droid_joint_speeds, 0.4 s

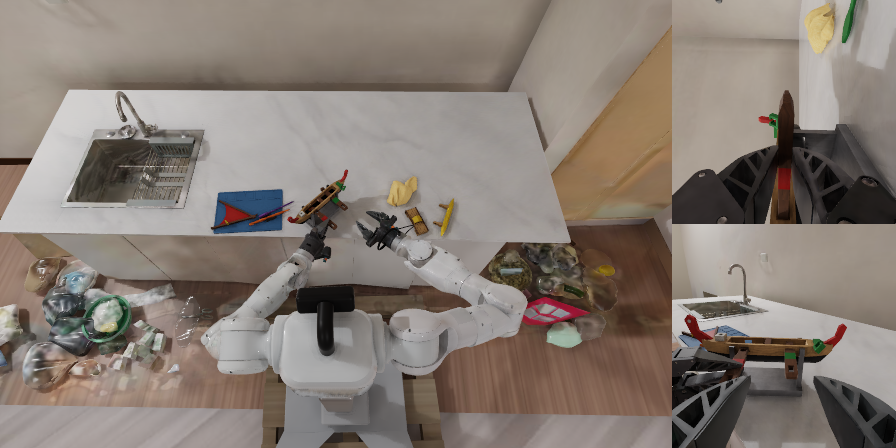R joints -42 -22 12 -103 62 -17 4, 491 -120 168, 70 69 -18, 71 -71 4, 49. L joints 73 -60 -44 -88 58 10 12, 521 16 100, 87 -50 -2, -1 1 -100, 9. Camera -182 -29 1351, 48 1 -88, -2 -100 -2

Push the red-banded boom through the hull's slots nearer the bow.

[0.00, 0.00, 0.00, 0.00, 0.00, 0.00, 0.00, 0.35, -0.04, 0.02, -0.03, 0.06, -0.03, -0.06, 0.01, 1.00]
